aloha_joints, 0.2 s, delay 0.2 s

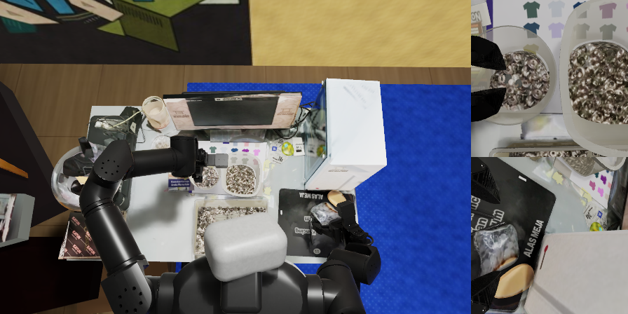R joints 37 -9 -20 -150 23 66 55, 269 -326 106, 54 18 -82, 31 -95 0, 92. L joints -97 32 -125 -100 52 48 -28, 428 159 59, 0 -7 -100, -100 3 0, 25. Camera 56 12 1381, 32 0 -95, 1 -100 0
[-1.687, 0.564, -2.190, -1.738, 0.906, 0.830, -0.480, 0.27, 0.646, -0.151, -0.346, -2.620, 0.408, 1.159, 0.958, 1.00]

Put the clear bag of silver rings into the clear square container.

[-1.835, 0.629, -2.197, -1.818, 0.903, 0.850, -0.586, 0.27, 0.646, -0.151, -0.346, -2.620, 0.408, 1.159, 0.958, 1.00]
